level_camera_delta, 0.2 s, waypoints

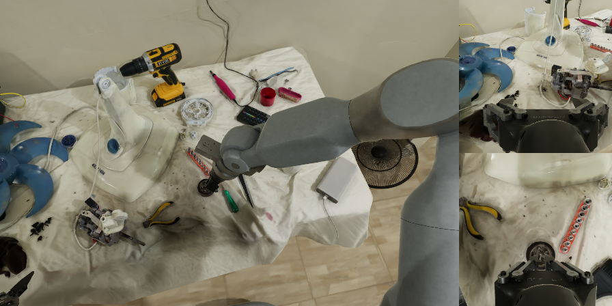R -67 818 367, -32 94 14, 40 0 92, 11. L -473 681 114, 13 60 79, 99 1 -17, 102. Camera 846, 0 86 51, 100 0 0

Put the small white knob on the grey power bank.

R498473505502513501501
